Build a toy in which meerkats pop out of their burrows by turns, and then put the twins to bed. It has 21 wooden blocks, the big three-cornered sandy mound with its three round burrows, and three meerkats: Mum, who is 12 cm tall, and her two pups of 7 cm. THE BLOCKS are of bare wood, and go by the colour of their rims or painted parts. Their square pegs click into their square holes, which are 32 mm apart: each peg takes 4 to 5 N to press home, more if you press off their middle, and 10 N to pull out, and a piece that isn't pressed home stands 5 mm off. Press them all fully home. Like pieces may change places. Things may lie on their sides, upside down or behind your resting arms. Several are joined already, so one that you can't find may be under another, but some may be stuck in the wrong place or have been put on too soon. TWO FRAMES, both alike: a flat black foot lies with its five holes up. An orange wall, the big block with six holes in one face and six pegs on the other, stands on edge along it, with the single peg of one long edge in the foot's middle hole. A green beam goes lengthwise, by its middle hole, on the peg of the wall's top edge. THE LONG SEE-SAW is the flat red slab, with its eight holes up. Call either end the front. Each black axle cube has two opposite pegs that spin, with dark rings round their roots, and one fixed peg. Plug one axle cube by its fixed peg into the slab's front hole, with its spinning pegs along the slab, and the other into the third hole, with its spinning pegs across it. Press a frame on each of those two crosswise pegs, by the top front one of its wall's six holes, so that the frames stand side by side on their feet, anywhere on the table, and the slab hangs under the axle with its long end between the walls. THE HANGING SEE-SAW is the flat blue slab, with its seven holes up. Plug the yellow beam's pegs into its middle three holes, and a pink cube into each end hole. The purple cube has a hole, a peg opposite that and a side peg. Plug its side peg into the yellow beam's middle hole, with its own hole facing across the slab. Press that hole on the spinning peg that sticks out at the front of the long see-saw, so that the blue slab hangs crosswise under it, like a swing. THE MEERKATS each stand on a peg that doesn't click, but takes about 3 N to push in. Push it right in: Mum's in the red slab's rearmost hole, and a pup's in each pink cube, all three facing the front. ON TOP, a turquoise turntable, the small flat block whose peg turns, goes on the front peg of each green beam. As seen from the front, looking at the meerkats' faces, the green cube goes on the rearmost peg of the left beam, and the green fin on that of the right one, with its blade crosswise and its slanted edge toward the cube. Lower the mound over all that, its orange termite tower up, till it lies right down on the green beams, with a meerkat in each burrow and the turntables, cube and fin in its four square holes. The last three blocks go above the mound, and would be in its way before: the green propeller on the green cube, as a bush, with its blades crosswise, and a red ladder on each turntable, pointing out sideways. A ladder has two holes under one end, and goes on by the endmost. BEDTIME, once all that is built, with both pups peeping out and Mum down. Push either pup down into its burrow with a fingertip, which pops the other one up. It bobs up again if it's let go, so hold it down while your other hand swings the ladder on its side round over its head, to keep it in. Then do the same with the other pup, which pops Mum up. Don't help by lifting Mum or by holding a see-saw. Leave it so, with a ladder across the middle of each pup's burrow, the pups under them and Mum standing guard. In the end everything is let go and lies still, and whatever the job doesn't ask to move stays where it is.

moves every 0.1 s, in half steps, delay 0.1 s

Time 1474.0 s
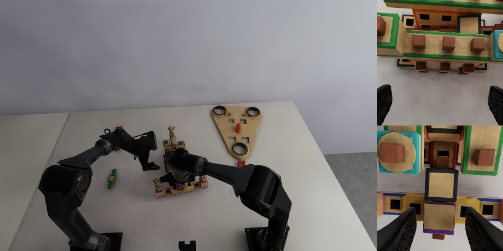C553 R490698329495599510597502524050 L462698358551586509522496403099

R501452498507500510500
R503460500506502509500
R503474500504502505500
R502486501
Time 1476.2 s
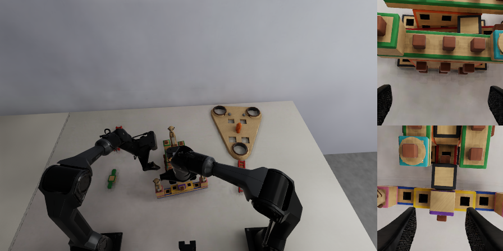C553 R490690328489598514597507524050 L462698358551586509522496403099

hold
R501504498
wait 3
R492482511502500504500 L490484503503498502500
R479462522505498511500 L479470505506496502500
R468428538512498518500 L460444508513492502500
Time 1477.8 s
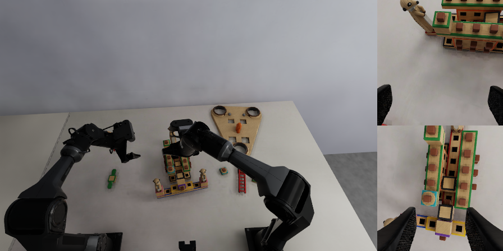C553 R492666345473592530594518528050 L442671359543583536534522409099

R580518526499496487500 L459454475506490505500
R582522520499496487500 L466464475505490504500
R584522516499496487500 L472470477503492502500
R584524513498496489500 L477474481503492502500
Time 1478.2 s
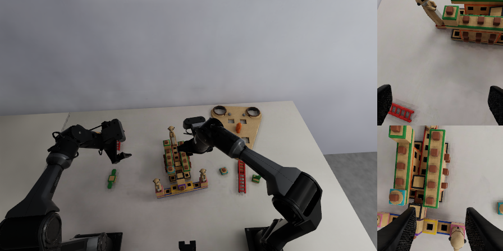C553 R506669348480594529595512529050 L435664356538582543538528412099

R583526511498496489500 L486486485
R582530510498496489500 L495496489
R576532508498496489500 L500504493
R570540509499496492500 L502504494
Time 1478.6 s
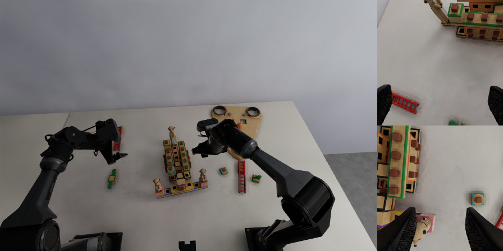C553 R520674349487596525595505530050 L433661355536581546540531414099

R565548509500496493500 L502504494
R562552510502496494500 L502506494
R550562509 L502504494
R540568509504498498500 L502504494
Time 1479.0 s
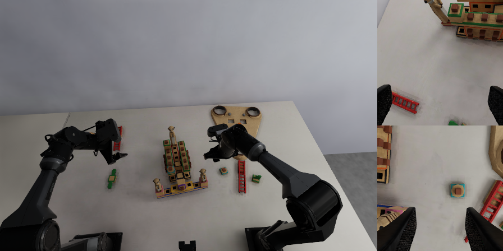C553 R532683348492597522595501531050 L433661355536581546540531414099

R532572511 L502504494
R523570512506498499500 L502504494
R517568510 L502504494
R511562508 L504504495
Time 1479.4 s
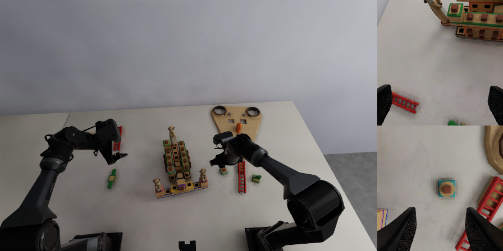C553 R538694347493597523595499531050 L433661354536582545540531414099

R509552509 L502504497
R506538509
R503532512
R501530513
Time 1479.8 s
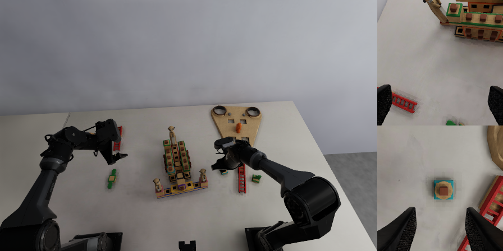C553 R539701347493597524595499532050 L433661354536582545541530414099

R501528513
R502526511
R500524510
R500524510
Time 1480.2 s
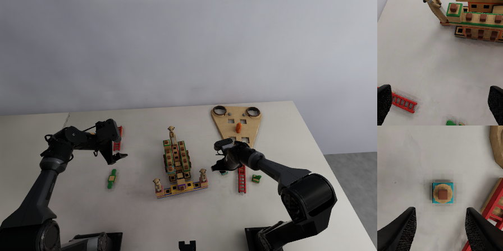C553 R539705347493597524595499532050 L433661354536582545541530414099

R500526510
R500520510
R501514508
R501508508
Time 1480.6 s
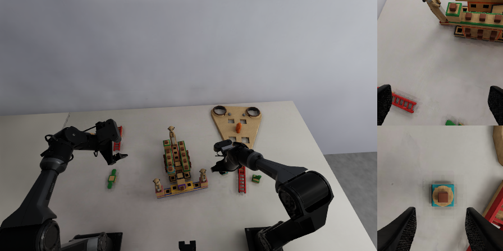C553 R539707348493597524595499532050 L433661354536582545541529413099

R501508508
R501508508
R500508507
R500506507
R500506507
R500506507
R500506507
R500506507
R501506506
R501504506
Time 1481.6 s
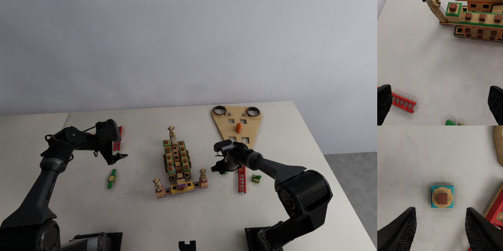C553 R539708348493597524595499532050 L433661354536582545541529413099

hold
hold
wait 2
R499508504
R497516508
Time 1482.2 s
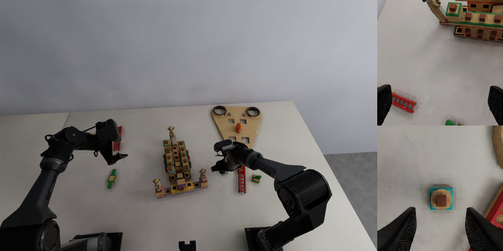C553 R540709349493597524595499532050 L433661354536582545541529413099

R496528512
R497536515
R499526512
R499524509
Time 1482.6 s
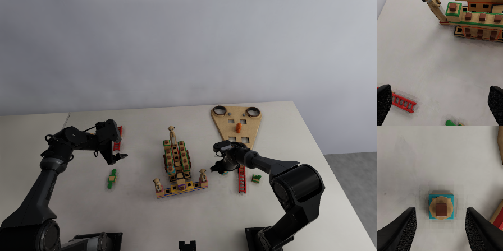C553 R539713351493597524595499532050 L433661354536582545541529413099

R498524506
R498526506
R499520504
R500516503
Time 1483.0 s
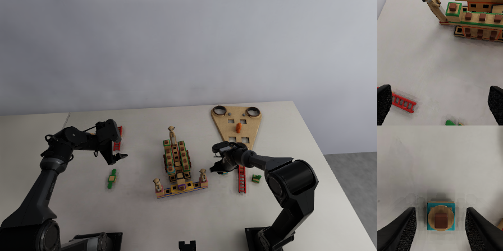C553 R539717352493597524594499533050 L433661354536582545541529413099

R500516503
R499518502
R500512500
R500512500
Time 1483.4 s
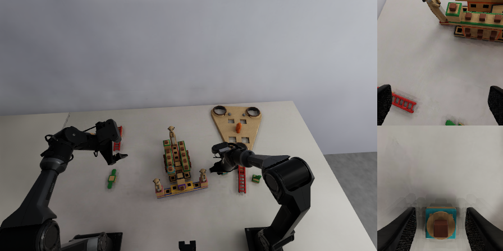C553 R538720353493597525594499533050 L433661354536582545541529413099

R500512500
R500510500
R500506500
hold
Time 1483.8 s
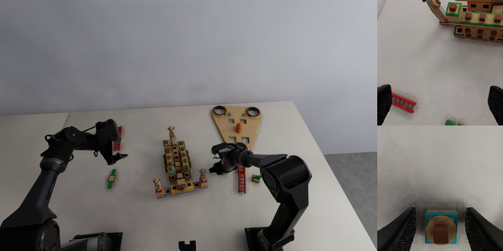C553 R538721353493597525594499533050 L433661354536582545541529413099

hold
hold
hold
R501500498500500500460
R501500498500500500460
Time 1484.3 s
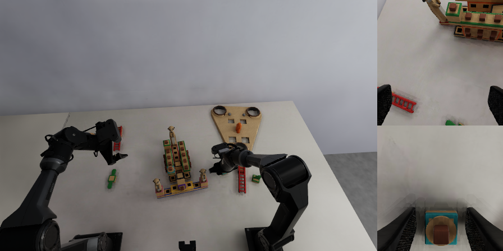C553 R538721353493597524594499533043 L433661354536582545541529413099

R501500498500498500466
R501500498500500500471
R501500498500500500471
R501500498500500500471
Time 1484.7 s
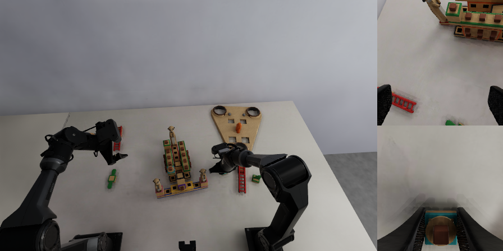C553 R538721353493597525594499533030 L433661354536582545541529413099

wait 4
R501490498 L519498494510500500500
R501480498 L538498488519498501500
R499452502 L560494479531498498500
R498428503 L570490474541496495500
R494436505 L550488485533496495500
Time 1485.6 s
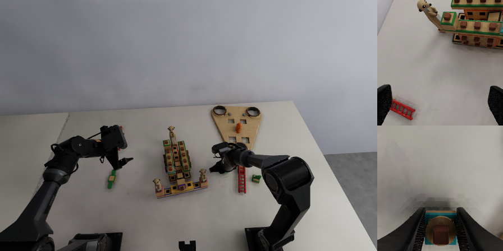C553 R539718353493597525594498533030 L440662350536577552540538417099

R485430507 L544486483533496492500
R476424510 L546488477535498488500
R476426510 L545490475533500489500
R474430506 L552498476529504487500
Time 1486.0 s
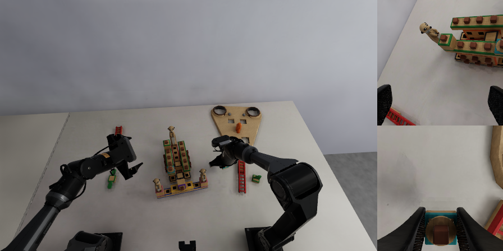C553 R538709355494597525595498532030 L448661345539567564542549424099

R474434501 L560504474527506483500
R476434500497502500490 L565510471526508481500
R464430496 L564518469521508481500
R453426493498506503490 L561526470517508483500
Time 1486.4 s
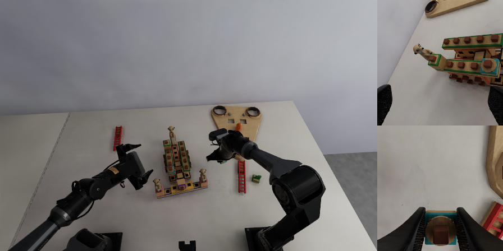C553 R534698357494597525594497533030 L459665338547553570542556429099

R444424492498506503490 L561530470516508484500
R460444491 L539518484511502488500
R451456487497504500490 L532526483509502494500
R438462483497506500490 L531540478507502497500
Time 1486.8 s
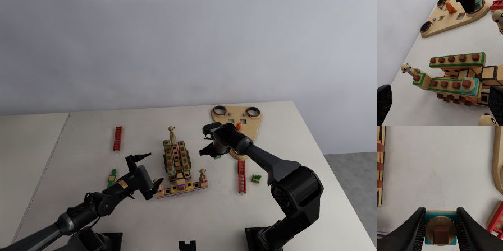C553 R527689357494597525595499530030 L468669332556543571542559431099

R422460481497508500490 L535552468509506501500
R419476479497508500490 L525554466512506504500
R417492475497508498490 L517550463515504506500
R417504475497508498490 L511548461517504507500
